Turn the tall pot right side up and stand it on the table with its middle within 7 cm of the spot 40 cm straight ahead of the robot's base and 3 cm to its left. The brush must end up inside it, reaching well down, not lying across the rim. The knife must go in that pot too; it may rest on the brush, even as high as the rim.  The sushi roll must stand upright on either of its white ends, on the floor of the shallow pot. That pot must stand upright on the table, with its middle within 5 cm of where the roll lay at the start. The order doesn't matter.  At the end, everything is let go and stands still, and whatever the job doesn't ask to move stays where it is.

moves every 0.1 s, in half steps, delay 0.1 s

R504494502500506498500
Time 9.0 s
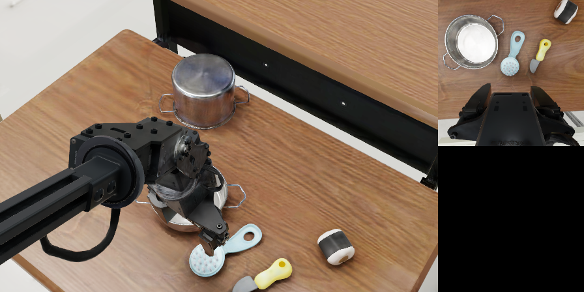C552 R493627323512599509424503564052

R512486499497514494500
R522486501499524490500
R529488505498530484500
R531494506496534482500
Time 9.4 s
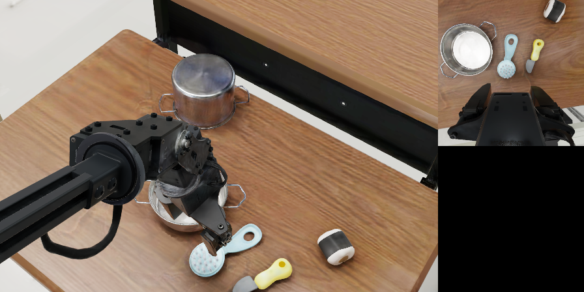C552 R496625323517598508433505574052

R531498506496534484500
R531502504496534484500
R533504504496536484500
R533504504494536485500
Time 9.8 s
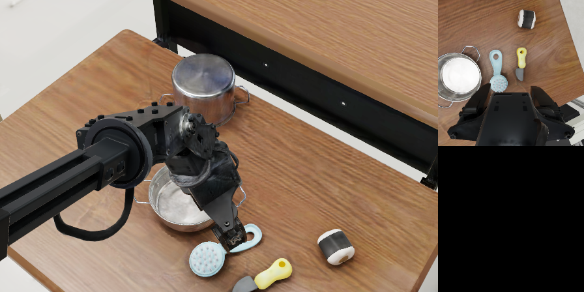C552 R501625324528596502453511587052

R533504506494536483500
R533506506494534483500
R533506506494534485500
R533506504496536484500
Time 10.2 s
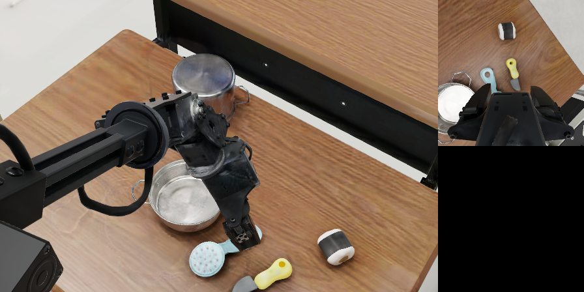C552 R507627325537592490482518597052

R535506504496536482500
R535506504494536483500
R536508502494538483500
R536508502496538482500
